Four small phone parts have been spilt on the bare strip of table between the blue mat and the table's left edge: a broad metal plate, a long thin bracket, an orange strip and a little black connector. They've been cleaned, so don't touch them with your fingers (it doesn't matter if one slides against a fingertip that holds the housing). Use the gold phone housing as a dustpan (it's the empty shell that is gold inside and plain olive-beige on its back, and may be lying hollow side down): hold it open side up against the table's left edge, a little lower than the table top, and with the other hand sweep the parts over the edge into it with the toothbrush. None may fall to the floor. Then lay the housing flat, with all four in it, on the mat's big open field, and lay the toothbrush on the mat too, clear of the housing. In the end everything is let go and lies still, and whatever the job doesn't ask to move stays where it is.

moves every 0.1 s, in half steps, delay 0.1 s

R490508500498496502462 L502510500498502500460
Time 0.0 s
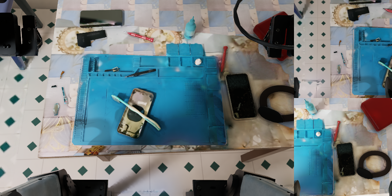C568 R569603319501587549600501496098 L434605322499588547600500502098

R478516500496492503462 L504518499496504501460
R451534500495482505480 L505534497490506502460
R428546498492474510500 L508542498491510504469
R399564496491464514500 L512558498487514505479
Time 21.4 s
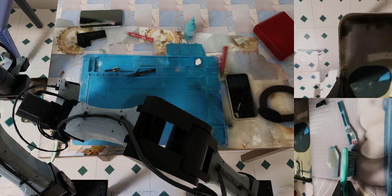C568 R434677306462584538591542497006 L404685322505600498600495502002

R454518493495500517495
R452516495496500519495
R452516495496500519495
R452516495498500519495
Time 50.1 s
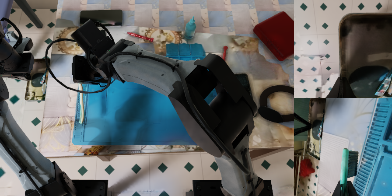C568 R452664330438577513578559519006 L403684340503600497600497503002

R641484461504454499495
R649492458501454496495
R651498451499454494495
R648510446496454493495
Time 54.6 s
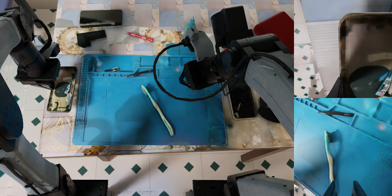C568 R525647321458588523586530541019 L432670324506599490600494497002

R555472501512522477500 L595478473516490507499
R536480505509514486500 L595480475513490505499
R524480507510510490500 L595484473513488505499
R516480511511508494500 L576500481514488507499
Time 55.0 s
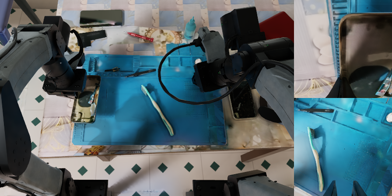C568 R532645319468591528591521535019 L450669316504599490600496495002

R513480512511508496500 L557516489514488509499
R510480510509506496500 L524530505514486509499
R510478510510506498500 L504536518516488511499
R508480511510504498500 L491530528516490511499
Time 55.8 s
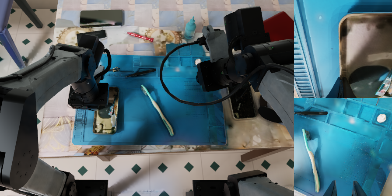C568 R534644320472591532593517532019 L461677311501600492600499499002

R497496507 L487496519510498508499
R497496505 L487496517510498508499
R496500503 L487496517510498508499
L489496515507498507499
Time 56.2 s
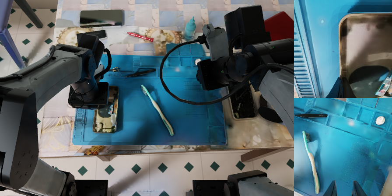C568 R534643320472590533593517532019 L461678312500600493600500499002

L492496510505500505499
L495496507
L499496504
L501496504
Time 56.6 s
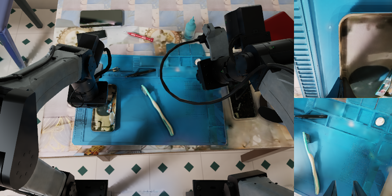C568 R534643321472590534593517532019 L460678313497600495600503500002

L500496502
L502496502
L502496502
L503496504
L503496504
L503496504
L503496504
L503496504
L503496504
L501496504
L500498502
L500502502
L500508502
L500512502
L500516500
L500520498
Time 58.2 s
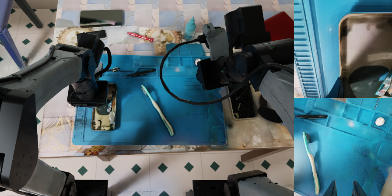C568 R534643321472590534593517532019 L460677314497600497600503499002

L499524494
L498528492496498499499
L498532488
L497536484492498500499
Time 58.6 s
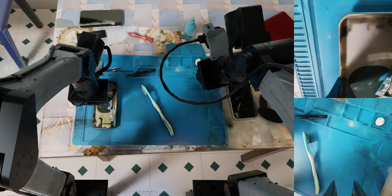C568 R534643321472590534593517532019 L460677316497600499600503500002

L496538482492498500499
L496538482492498500499
L500500500500500500499
L500500500
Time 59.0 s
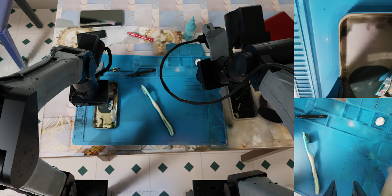C568 R534643321472590534593517532019 L461679316498600500600502500002

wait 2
L500504498496500499499
L498506498493500497499
L497506496493500497499
L499510494494500499499
L498512490492500500499
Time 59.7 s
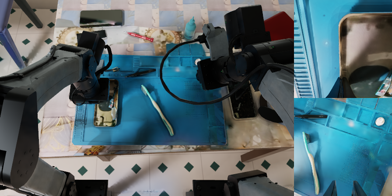C568 R534643321472590534593517532019 L461678317499600501600501500002

L498512490492500500499
L498512490492500500499
L498510492494500499499
L497506496
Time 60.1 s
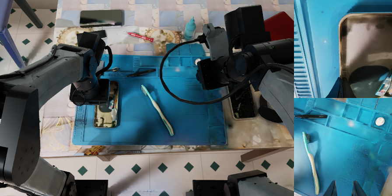C568 R534643321472590534593517532019 L461679316499600499600501499002

L498504498
hold
L498500500500500500514
L500498500500500500514
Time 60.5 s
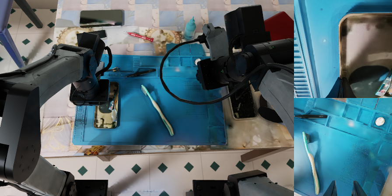C568 R534643321472590534593517532019 L461679316499600498600501500003

L500498500500500500511
hold
L500478500
L500456500
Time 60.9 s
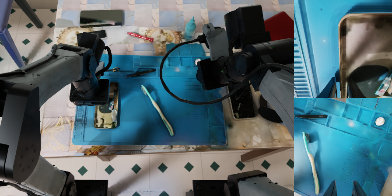C568 R534643321472590534593517532019 L461679316499600497600501500015

L494428501506500501500
L490408500510500500500
L473388495527500501500
L456378495541500502500
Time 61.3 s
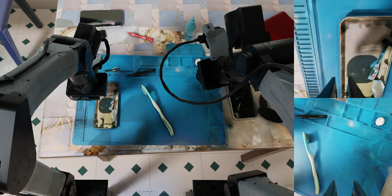C568 R534643321472590534593517532019 L461669318500600501600500500015

L447386492546500503500
L447402492544502505500
L461442489528502507500
L473470489516504507500
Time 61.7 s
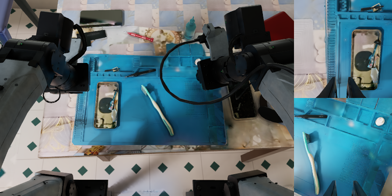C568 R534643321472590534593517532019 L454649318502596527600498501015

L484494491507504505500
L489502494
L493504495
L497502496
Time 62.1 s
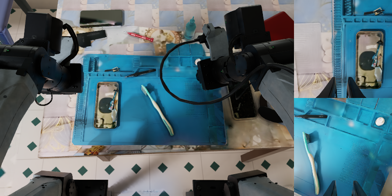C568 R534643321472590534593517532019 L452647318501595530600499500015

L497502496
L497502496
hold
hold
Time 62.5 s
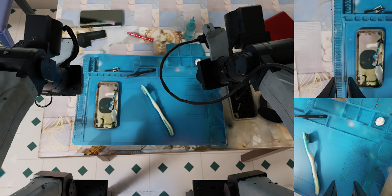C568 R534643321472590534593517532019 L451647317501595530600499499015

L499500504
L499500504
hold
hold
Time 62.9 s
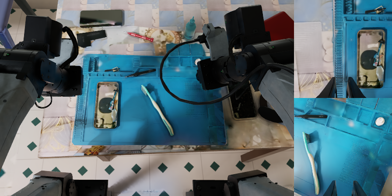C568 R534643321472590534593517532019 L451647317500595531600500499015

hold
hold
hold
hold
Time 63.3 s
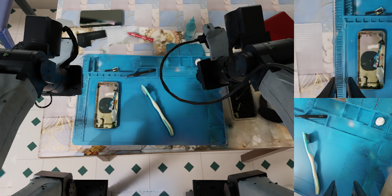C568 R534643321472590534593517532019 L451647317500595532600500500015

hold
hold
hold
hold
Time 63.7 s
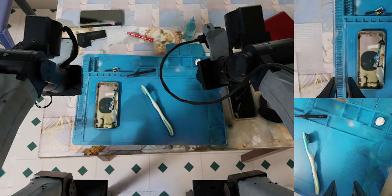C568 R534643321472590534593517532019 L451647317500595532600500500015

hold
hold
hold
hold
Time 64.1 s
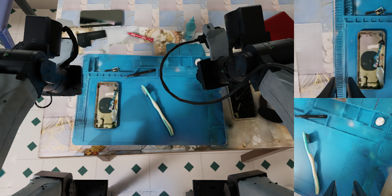C568 R534643321472590534593517532019 L451647317500595532600500500015

hold
hold
hold
hold
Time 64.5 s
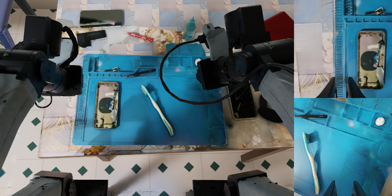C568 R534643321472590534593517532019 L451647317500595532600500500015

done
